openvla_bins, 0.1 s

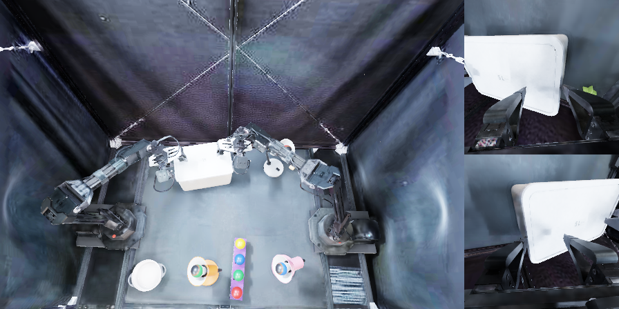R -30 2 1163, -43 44 79, -89 -4 -46, 62. L -233 36 1151, 38 33 86, -91 32 27, 62. Camera 1230, 3 -44 -90

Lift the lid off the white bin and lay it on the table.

128 128 128 128 128 128 255 128 128 128 128 128 128 255
